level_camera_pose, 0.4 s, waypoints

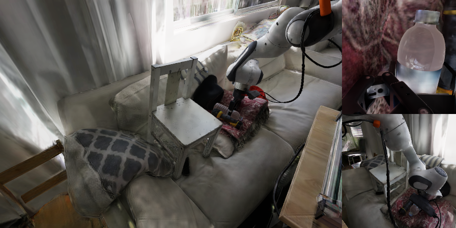R 371 752 833, -22 94 -25, -64 -33 -70, 61. Camera 892, -3 67 75, 100 4 0
R593688458478594475436467430061

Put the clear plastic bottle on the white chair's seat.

R593662458478595476436467431022
